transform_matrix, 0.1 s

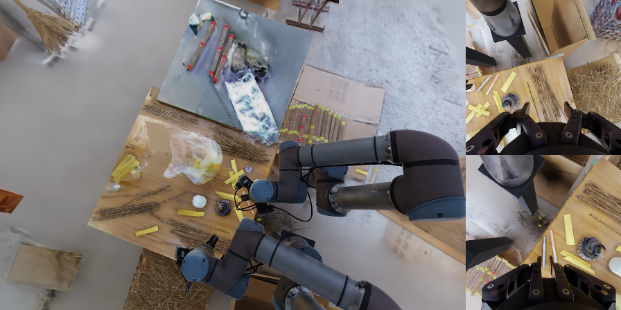R 262 19 507, 0 0 -100, 83 56 0, 20. L 379 292 603, 0 0 -100, 28 96 0, 78. Camera 330 110 1631, 8 -21 -98, -94 -33 0
right matrix: -0.559 0.829 0.001 0.262 0.829 0.559 -0.002 0.019 -0.002 0.000 -1.000 0.507; gripper: 0.020
left matrix: -0.961 0.278 -0.001 0.379 0.278 0.961 0.000 0.292 0.001 -0.001 -1.000 0.603; gripper: 0.078

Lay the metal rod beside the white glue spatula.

right matrix: -0.559 0.829 0.002 0.262 0.829 0.559 -0.001 0.019 -0.002 0.001 -1.000 0.543
left matrix: -0.960 0.278 -0.002 0.379 0.278 0.960 0.001 0.292 0.002 0.001 -1.000 0.603
